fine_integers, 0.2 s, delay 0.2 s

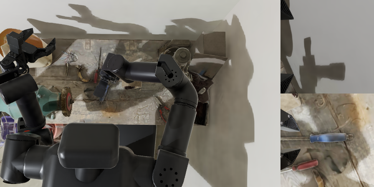R 345 51 67, -4 13 -99, 30 95 11, 37. L 489 322 286, 80 -25 -55, -30 -95 0, 103. Camera 176 -125 1352, 9 0 -100, 11 -99 1
34474,5141,6741,-4642,-30397,-1814,3744,48851,32201,28635,26196,-4012,14056,10300

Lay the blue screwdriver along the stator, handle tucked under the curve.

34228,5020,6011,-4687,-30346,-1750,3562,48851,32201,28635,26196,-4012,14056,10300
